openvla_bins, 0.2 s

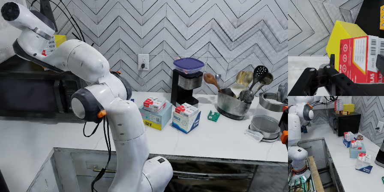R -503 -328 1115, -9 -10 99, 26 96 12, 69. Camera 835, 1 -86 -51

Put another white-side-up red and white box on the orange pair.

128 128 128 128 128 128 200
